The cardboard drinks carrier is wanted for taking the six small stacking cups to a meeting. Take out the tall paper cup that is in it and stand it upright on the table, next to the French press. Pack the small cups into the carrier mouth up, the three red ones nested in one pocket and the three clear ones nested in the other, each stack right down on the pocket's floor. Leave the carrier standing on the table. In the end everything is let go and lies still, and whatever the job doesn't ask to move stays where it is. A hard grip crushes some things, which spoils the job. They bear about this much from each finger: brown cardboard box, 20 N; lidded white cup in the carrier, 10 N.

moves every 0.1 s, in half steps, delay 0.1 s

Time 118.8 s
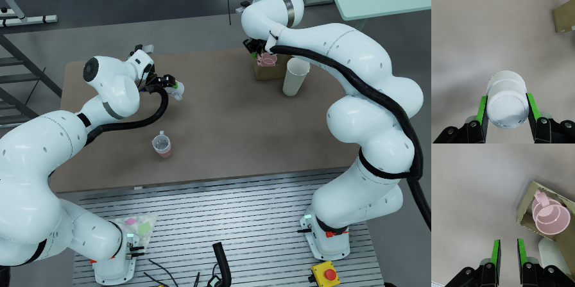C566 R534738447494600499584506554025e588657340 L455740413548580537587452490050e394648285

R491470465490510525500 L561448490510508475490
R489458449489510527500 L563448492513508473490
R478454432487512531500 L567442492515510467490
R479448428484512537500 L575438489518512464490
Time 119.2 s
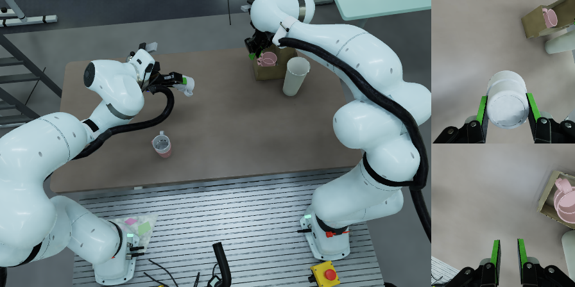C566 R531731439475597493585525546025e591654333 L467731411562568539578439482050e392648284

R484450434487512535500 L569440491518510464490
R481460442485512535500 L563444494518510464490
R483460442485514535500 L561444494518510464490
R485460448486514537500 L555450495518510464490
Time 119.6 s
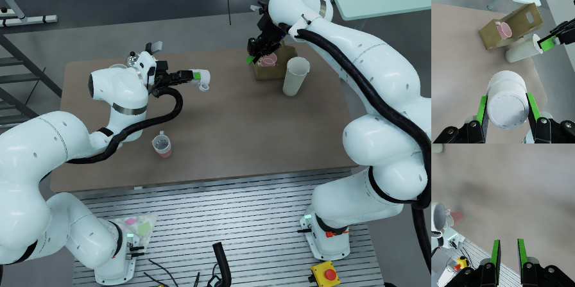C566 R527722427454588486581547535025e593651323 L479721409577549541562427471050e390649285

R488464453487514535500 L551454495517508466490
R486470456487512535500 L547456496519508466490
R488470461487512535500 L543458496519508466490
R491474465487514535500 L536462497518508464490
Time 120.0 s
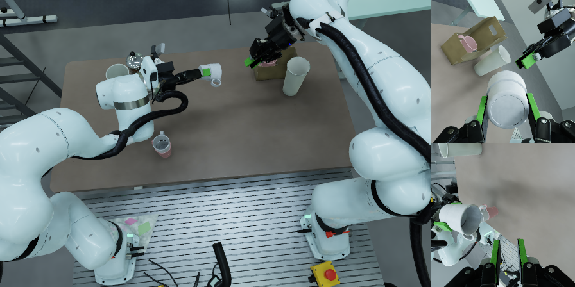C566 R524713416430569483566572520025e595649312 L490712408589522539538418458050e391649288

R491476467485514535500 L532466497518508464490
R491480473485514535500 L526468497520508464490
R492482479487514535500 L522470498520508464490
R496486483487514535500 L516474500520508464490
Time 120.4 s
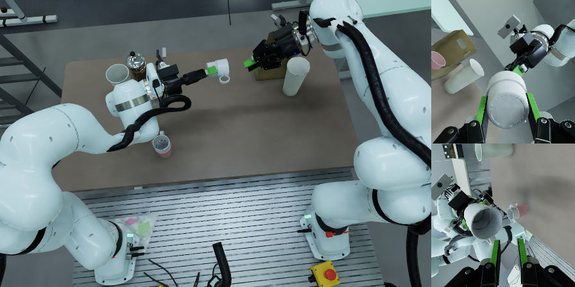C566 R522709410413547485547588505025e596648306 L497708407594495535515417447050e395649293

R496486483487514535500 L514476499520506464490
R497490490487514535500 L508480499518506464490
R497494494487514535500 L504482498517508466490
R498498498492508521500 L500484502512504479490
